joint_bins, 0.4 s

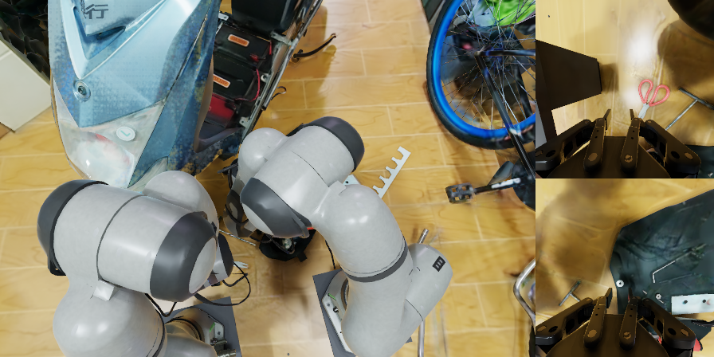R joints 31 42 1 -137 5 178 20, 378 -7 74, -1 -1 -100, 11 -99 1, 36. L joints -22 24 -12 -169 -44 173 -75, 152 141 131, -33 2 -95, 94 -8 -33, 40. Camera 87 -4 1212, 30 -7 -95, -23 -97 0

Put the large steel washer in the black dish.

130 140 126 135 126 134 127 103 128 128 128 128 128 128 128 116
